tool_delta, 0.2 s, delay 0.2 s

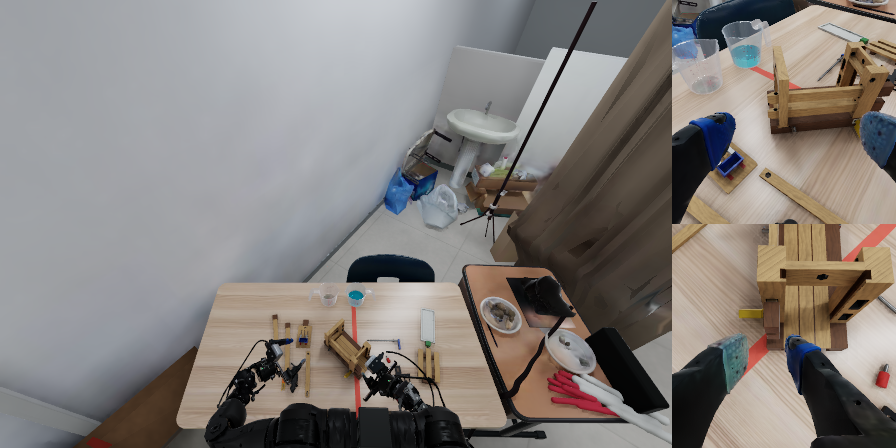R 114 1098 342, -52 66 54, 71 -1 70, 23. L -131 1036 393, 79 20 58, 59 0 -81, 79. Camera 1221, 0 71 71, 100 -1 0

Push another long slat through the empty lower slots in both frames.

R493536444502514499557 L467469505530481483456
